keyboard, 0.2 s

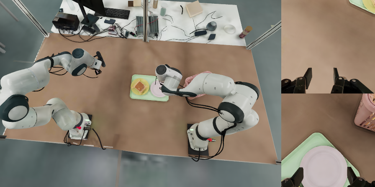R 223 1095 518, 25 95 20, 68 -2 -74, 88. L -347 1023 601, 7 97 25, 44 19 -88, 46. Camera 1266, 1 94 35, 100 -1 0

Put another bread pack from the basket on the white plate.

R> d23 r4 k1 e1 j1 L> x1
